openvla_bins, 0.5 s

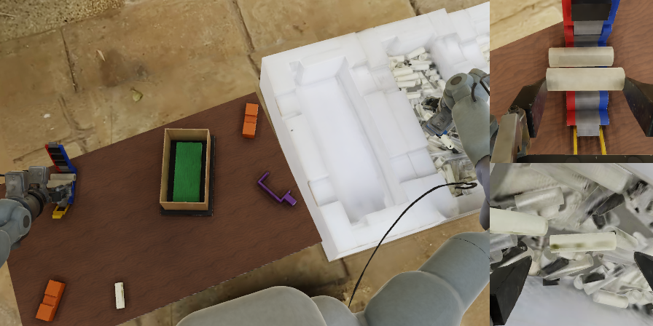R 573 -128 1397, 18 11 98, -73 -65 20, 90. L -502 59 1271, 0 -22 98, 100 1 0, 63. Camera 1447, 0 -30 -95

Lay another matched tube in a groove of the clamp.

128 128 128 128 128 128 227 126 132 135 128 128 127 55
